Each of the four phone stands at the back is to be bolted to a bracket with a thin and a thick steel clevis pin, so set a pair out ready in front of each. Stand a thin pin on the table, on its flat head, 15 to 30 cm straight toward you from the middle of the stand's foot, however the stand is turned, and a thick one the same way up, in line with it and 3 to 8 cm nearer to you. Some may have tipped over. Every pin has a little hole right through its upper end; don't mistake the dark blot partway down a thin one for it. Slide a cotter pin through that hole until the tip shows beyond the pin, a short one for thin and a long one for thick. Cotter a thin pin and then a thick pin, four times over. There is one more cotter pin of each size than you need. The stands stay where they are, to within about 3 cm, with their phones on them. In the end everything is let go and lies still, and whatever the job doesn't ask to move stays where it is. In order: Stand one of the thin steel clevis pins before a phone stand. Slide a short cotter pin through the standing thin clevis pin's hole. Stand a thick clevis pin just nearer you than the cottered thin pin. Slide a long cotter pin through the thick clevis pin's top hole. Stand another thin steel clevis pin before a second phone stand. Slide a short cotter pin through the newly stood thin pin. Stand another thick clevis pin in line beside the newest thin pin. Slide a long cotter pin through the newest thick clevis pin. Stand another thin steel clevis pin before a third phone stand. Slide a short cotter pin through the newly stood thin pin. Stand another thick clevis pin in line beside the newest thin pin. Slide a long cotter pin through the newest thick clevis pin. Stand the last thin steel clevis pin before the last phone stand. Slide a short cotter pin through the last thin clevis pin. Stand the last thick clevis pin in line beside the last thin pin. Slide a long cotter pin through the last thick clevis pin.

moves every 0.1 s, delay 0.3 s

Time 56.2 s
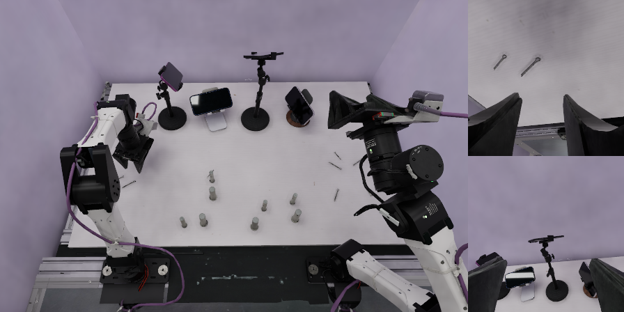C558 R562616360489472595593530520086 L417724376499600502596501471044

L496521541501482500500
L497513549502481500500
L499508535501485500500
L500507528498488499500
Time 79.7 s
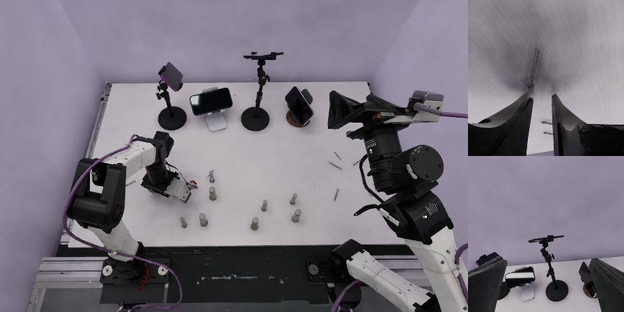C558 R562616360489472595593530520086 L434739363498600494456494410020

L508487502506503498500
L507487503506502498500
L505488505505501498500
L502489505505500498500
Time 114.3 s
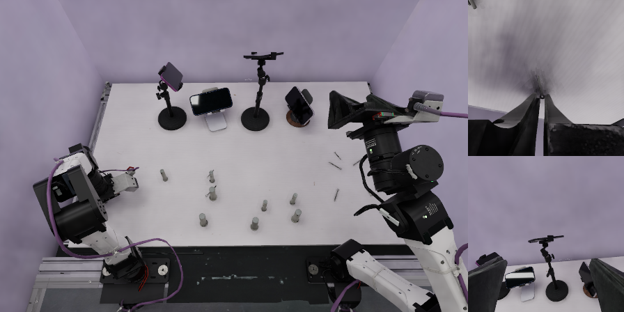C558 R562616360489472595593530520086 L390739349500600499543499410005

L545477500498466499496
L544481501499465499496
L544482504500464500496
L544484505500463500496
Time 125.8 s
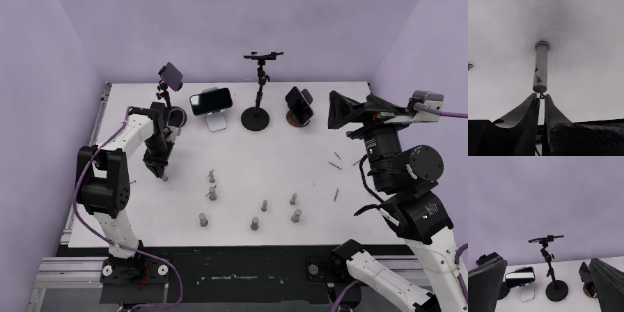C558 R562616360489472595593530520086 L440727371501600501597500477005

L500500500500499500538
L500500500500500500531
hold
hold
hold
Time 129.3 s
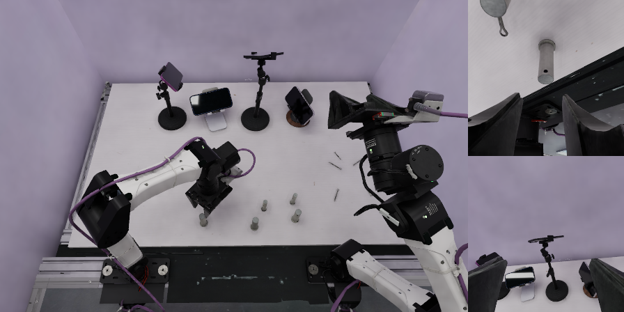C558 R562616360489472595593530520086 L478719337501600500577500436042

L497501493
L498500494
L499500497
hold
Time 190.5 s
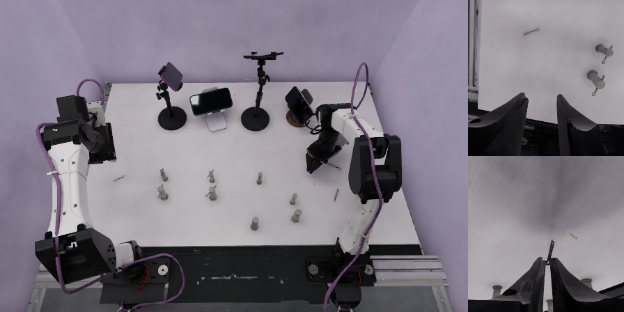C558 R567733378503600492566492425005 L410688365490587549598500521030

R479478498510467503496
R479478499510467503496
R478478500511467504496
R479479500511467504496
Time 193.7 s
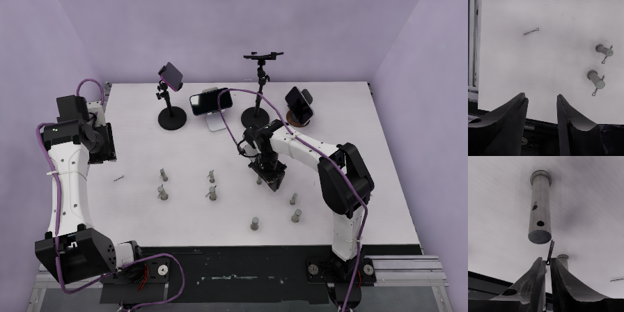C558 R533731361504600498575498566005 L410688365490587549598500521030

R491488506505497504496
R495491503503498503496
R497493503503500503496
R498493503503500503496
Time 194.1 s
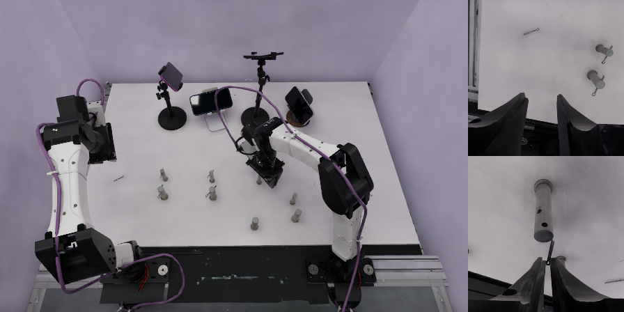C558 R531729364502600501573498569005 L410688365490587549598500521030

R498494503502500503496
R498497502
hold
R500502501
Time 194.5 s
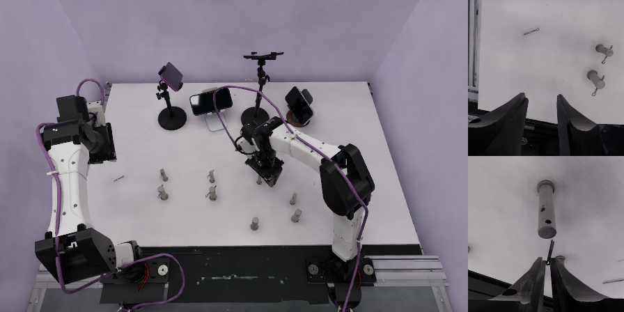C558 R530727364501600503572497570005 L410688365490587549598500521030

R500502501
R500502500
R500502500
R501502500
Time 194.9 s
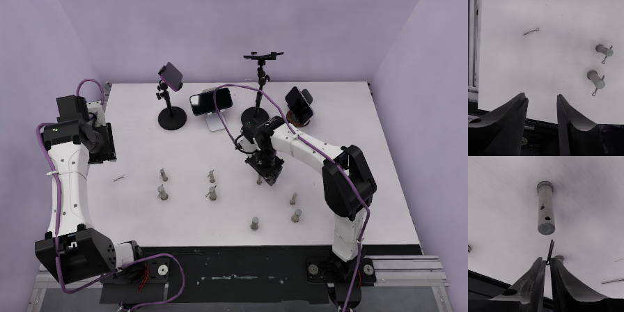C558 R530726364499600504571498570005 L410688365490587549598500521030

R501502500
R500502500
R500502500
R500502500
R498503499498502498496
R495504498497504497496
R495504497497504497496
R498506495496504496496
R501506492496503496496
R501504493496503497496
R500504494497502497496
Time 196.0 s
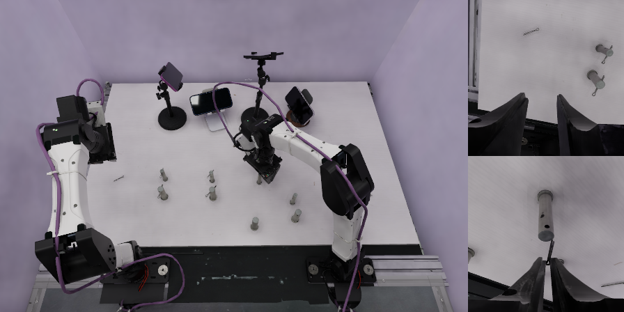C558 R528726366498600505572498569005 L410688365490587549598500521030

R500504494497502497496
R500504494497502497496
R501505493497502497496
R501504494497502497496
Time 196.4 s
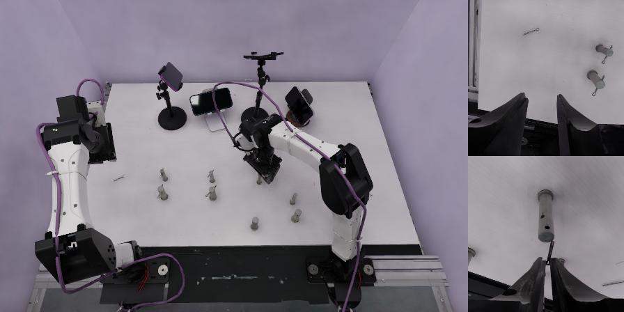C558 R528726366499600504573498569005 L410688365490587549598500521030

R501502495498501498496
R501501497
hold
hold
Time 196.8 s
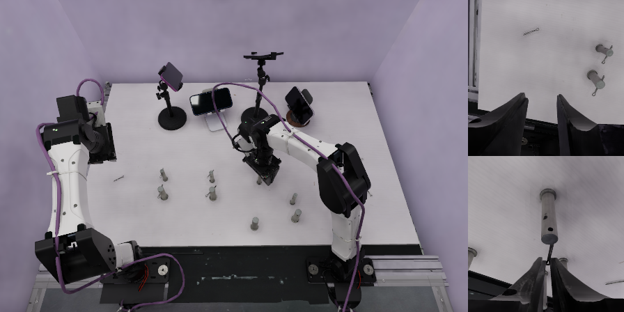C558 R528727365501600502574498568005 L410688365490587549598500521030

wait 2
R499499500
R498498500
R498498500
R498498501
R499499501
hold
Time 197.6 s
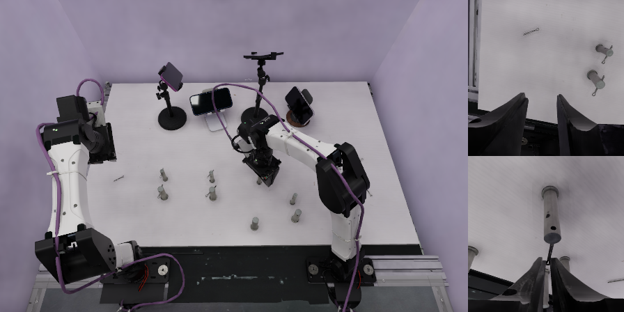C558 R528727364502600501574498567005 L410688365490587549598500521030

hold
hold
hold
hold
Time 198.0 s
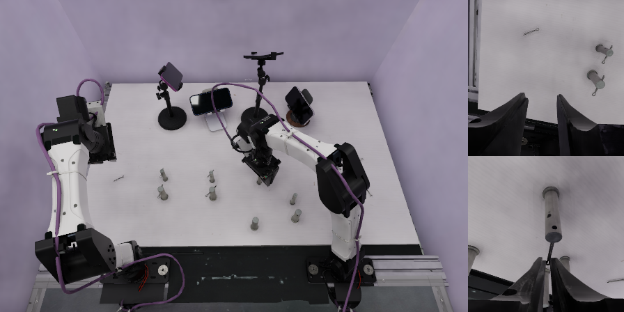C558 R528727364501600501574498567005 L410688365490587549598500521030

hold
hold
hold
hold
R499500500
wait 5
R499500500
R499500501
R499500502
R499500502
R499500502
R499500502
hold
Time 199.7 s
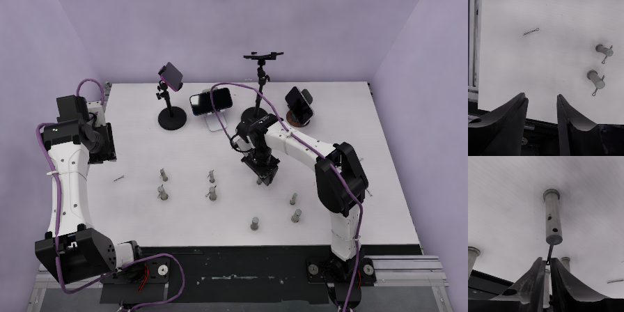C558 R527727365501600501574498567005 L410688365490587549598500521030

hold
hold
hold
hold
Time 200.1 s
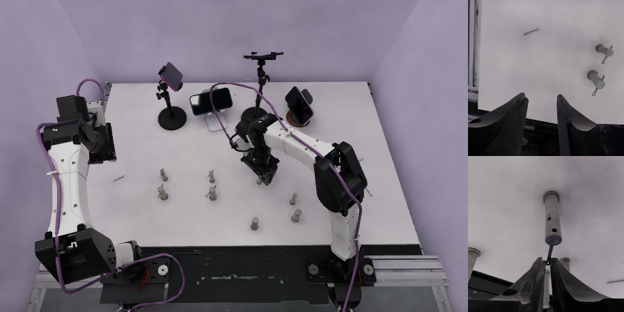C558 R527727365501600501574498567005 L410688365490587549598500521030

R499500500
R499500501
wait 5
R500499500
hold
hold
R500498501
hold
hold
hold
hold
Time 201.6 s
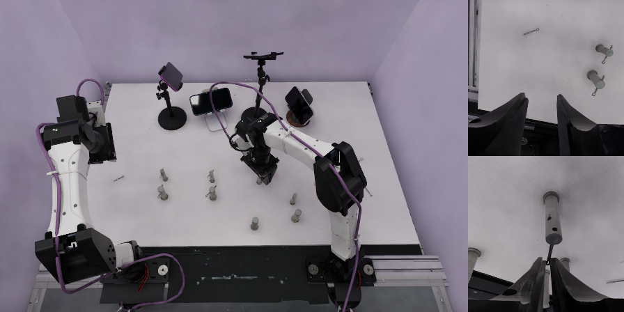C558 R527727365501600501574498567005 L410688365490587549598500521030

hold
R499500501
R498500502
R498501503
R498501503
R498501503
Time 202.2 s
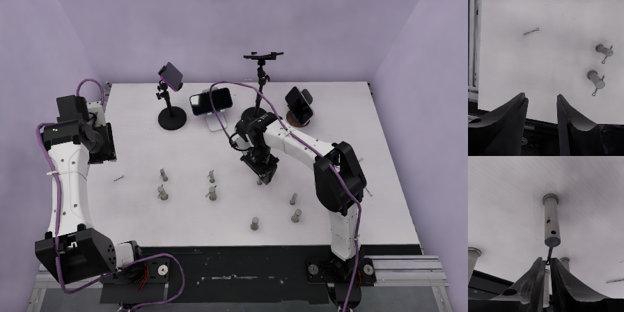C558 R526726366501600501574498567005 L410688365490587549598500521030

R497500504
R498500503
hold
hold
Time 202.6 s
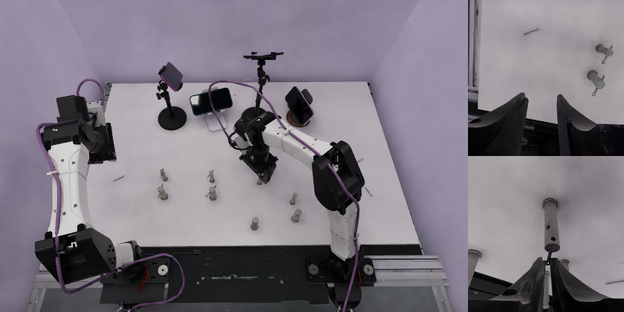C558 R525727367501600501574498567005 L410688365490587549598500521030

hold
R500500500
R499500501
R499500502
R498500503
R499500502
hold
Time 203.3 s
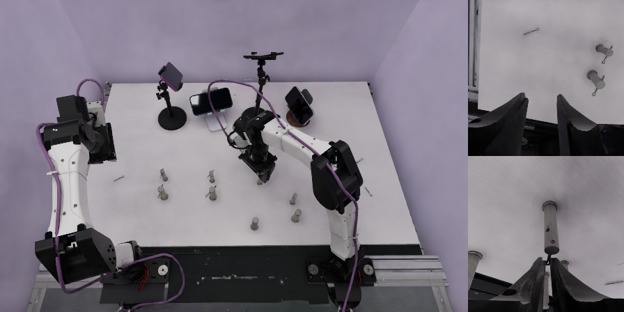C558 R525727367501600501574498567005 L410688365490587549598500521030

hold
hold
R500500501
R499500502
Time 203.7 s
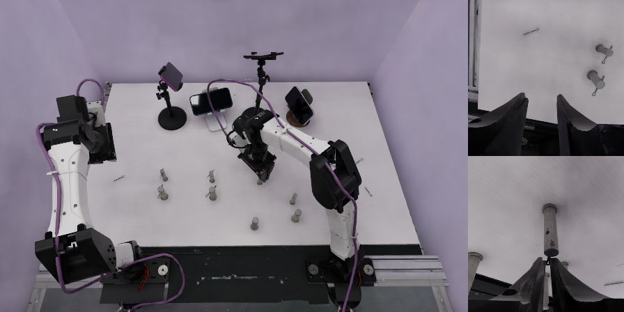C558 R525727368501600501574498567005 L410688365490587549598500521030

R499500502
hold
hold
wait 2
R500500500500500500537
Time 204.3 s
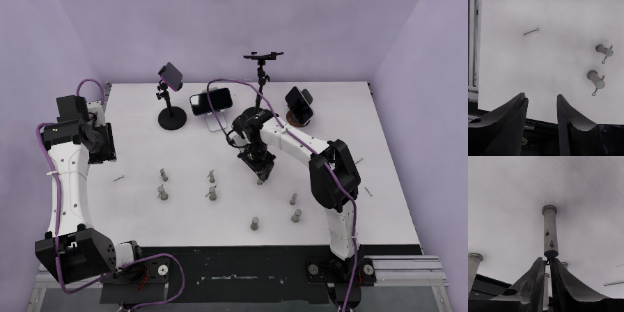C558 R524727368501600501574498567005 L410688365490587549598500521030

R500500500500500500537
R500500500500500500531
hold
hold
hold
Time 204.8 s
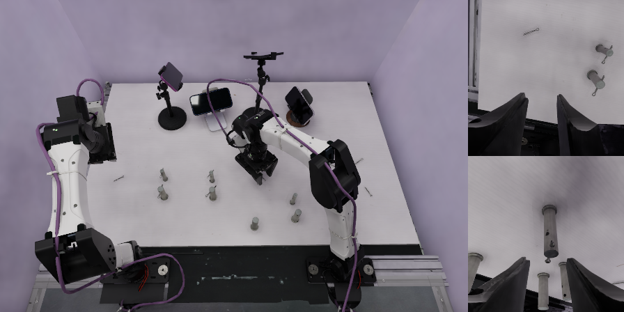C558 R524727368501600501574498567039 L410688365490587549598500521030

hold
R499489496500498500500
R498479492500495500500
R495476478500489500500
R491478465500484500500
R492481461500483500500
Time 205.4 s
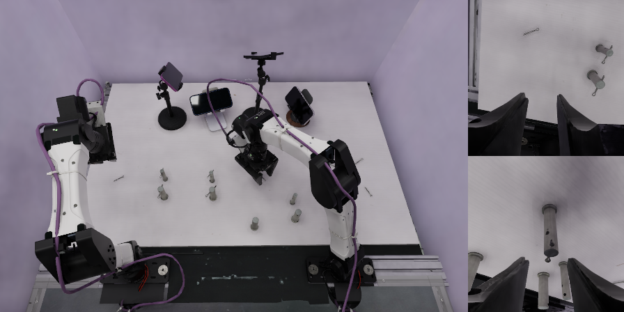C558 R524726368502600501574498567040 L410688365490587549598500521030

R494484456500481501500
R497488455500479501500
R500493461499482500500
R496495460500480501500
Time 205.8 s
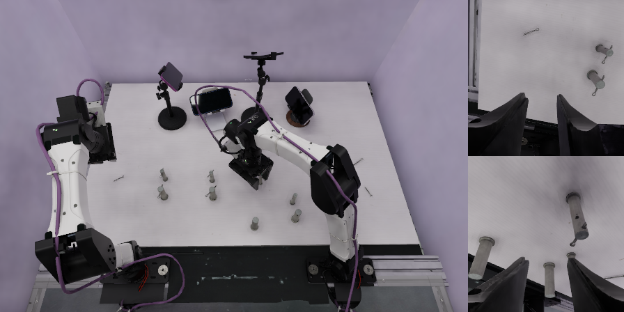C558 R520721360502600501565498576040 L410688365490587549598500521030

R495496462500481501500
R497497462500482501500
R497496473500486502500
R498496478500489503500
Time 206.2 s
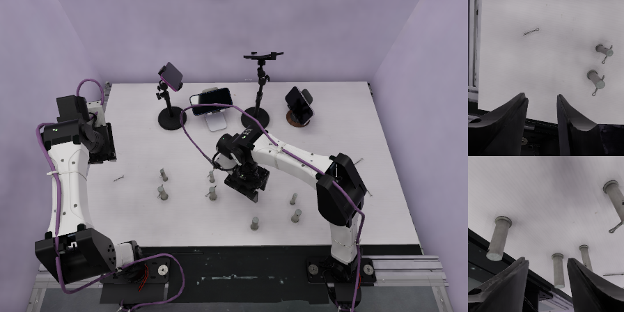C558 R518720349503600500550499586040 L410688365490587549598500521030

R499497482500491503500
R500498481501492502500
R498498481501492502500
R499498484501493503500
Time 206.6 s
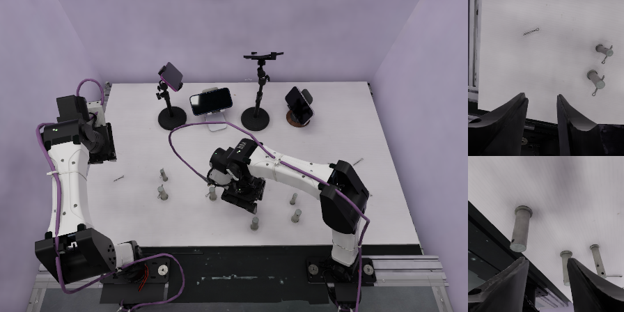C558 R516719341504600499539499592040 L410688365490587549598500521030

R500498487501494503500
R501498488501495503500
R500497488500495503500
R499497487500494503500
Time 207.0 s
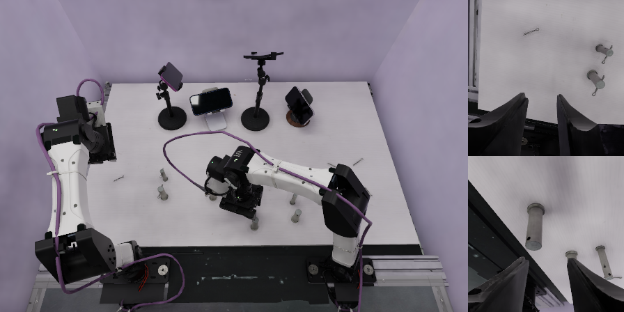C558 R515720336504600499533499594040 L410688365490587549598500521030

R501498490500495502500
R502498492500496502500
R503498494500497502500
R503498495501498502500
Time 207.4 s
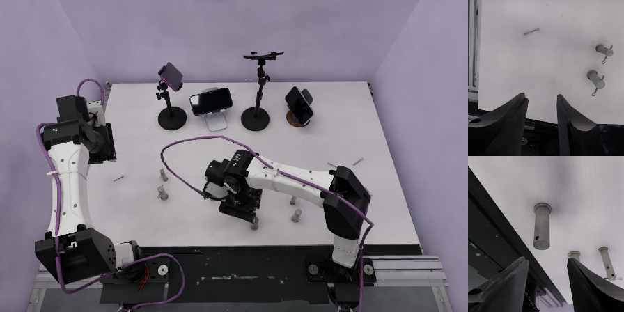C558 R514720334504600499530500595040 L410688365490587549598500521030

R503498495500498502500
R504498495500498502500
R503497496500498502500
R501498498
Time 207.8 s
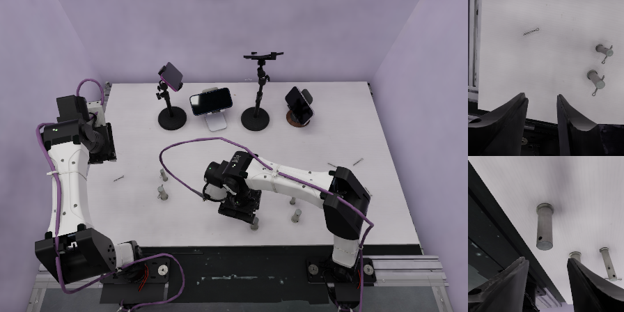C558 R514720333504600499529500596040 L410688365490587549598500521030

hold
hold
R500502500
hold
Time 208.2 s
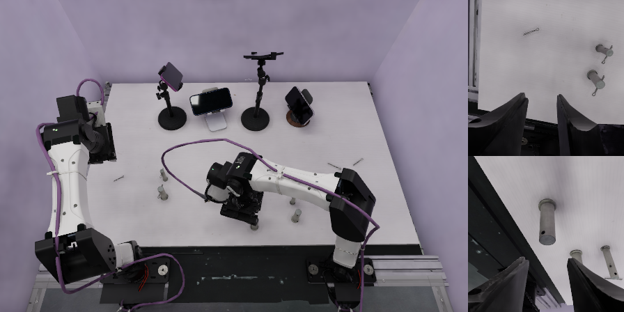C558 R515718332502600500528500596040 L410688365490587549598500521030

hold
R500511500500502500500
R500518500500503500500
R500523500500505500500
R498520502501505501500
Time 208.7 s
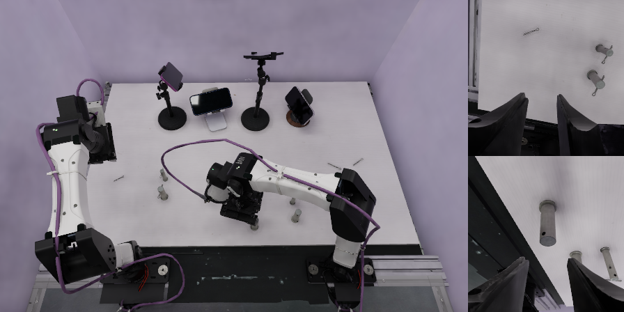C558 R515719332501600500527500596040 L410688365490587549598500521030

R496514503501505501500
R496513503501505501500
R496512502501505500500
R498514502500505500500
